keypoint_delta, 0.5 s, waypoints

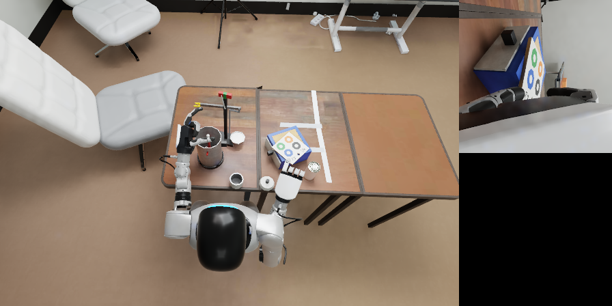R 245 944 473, 11 29 95, 8 -96 28, 28, tips -20 114 169, -21 154 174, -20 111 95, -39 113 88, -57 125 83. L -87 789 566, 88 -43 19, -38 -41 83, 104, tips 4 71 174, 4 198 174, 13 112 98, 34 115 95, 53 125 92. Camera 1067, 0 87 49, 100 0 0

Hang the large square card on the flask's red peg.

R516538502513508495512493500t500501500i500499500 Lt500500500
